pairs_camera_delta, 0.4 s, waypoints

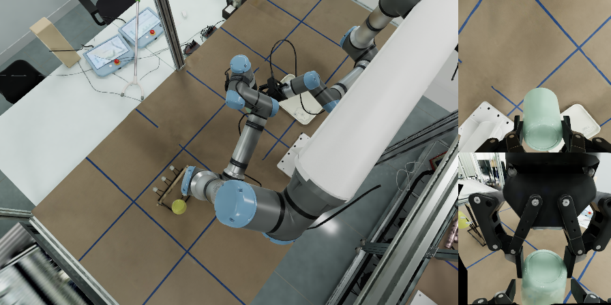R 124 -244 1323, -79 24 57, -9 -95 29, 88. L 120 -254 1286, 26 26 93, -8 -95 29, 60. Camera 1463, 0 -29 -96

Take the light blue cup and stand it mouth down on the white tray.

R: position x=+1 y=+1 z=+0 rotation rx=-0.1 ry=+0.1 rz=+0.0 | L: position x=+0 y=+0 z=+0 grip=-41
